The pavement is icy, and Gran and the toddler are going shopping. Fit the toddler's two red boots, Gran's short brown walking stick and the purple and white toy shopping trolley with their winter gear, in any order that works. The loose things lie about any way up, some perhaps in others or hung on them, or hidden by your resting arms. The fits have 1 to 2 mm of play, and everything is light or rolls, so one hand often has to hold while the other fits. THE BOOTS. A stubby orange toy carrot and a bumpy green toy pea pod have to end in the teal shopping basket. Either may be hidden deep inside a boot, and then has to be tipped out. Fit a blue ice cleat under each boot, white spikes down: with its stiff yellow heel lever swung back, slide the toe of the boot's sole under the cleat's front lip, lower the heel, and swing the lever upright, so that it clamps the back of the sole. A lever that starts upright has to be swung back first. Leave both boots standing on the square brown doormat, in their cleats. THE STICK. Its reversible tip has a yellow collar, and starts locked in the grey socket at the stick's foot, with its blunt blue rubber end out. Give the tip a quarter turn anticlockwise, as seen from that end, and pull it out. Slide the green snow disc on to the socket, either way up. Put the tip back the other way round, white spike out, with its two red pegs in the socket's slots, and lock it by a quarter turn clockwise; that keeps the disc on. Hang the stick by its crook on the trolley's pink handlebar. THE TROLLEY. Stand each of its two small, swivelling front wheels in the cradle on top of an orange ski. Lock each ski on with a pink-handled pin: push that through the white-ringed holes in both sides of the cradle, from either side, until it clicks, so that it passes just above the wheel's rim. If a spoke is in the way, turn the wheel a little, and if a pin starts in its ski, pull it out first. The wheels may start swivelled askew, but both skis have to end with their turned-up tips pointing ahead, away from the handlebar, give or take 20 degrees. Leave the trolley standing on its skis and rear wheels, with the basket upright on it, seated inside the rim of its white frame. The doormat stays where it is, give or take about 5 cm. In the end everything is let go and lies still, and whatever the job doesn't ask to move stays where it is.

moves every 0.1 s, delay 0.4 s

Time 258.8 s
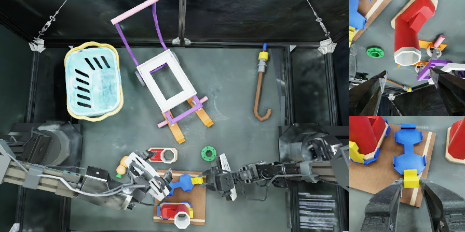C581 R524704223416550478475499597022 L495679242532591527429505570058

L498521504501500503500
L498520505501500503500
L498519505501500503500
L498520505501500503500
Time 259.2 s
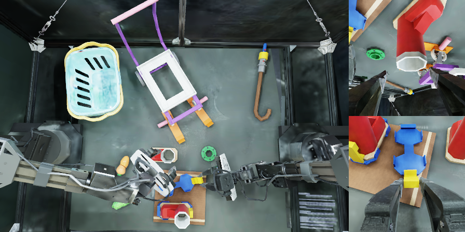C581 R524704223416550478475499597022 L497684243533591526429505570058

L496520504500500504500
L495522503500500504500
L496524504500500504500
L495526505500499505500
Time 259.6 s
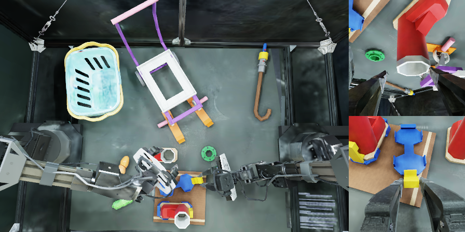C581 R524704223416550478475499597022 L499687244534590527429506570058

L493529505500499506500
L492526505501499506500
L490523504501498506500
L489522504500498506500
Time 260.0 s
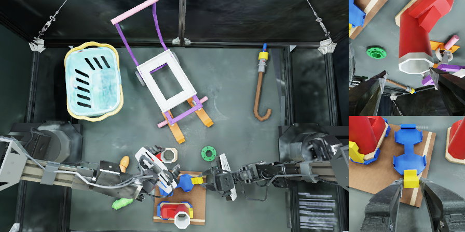C581 R524704223416550478475499597022 L501688245536590526430507571059

L488521504500498507500
L488521504500498507500
L488521505500497507500
L488521505500497507500
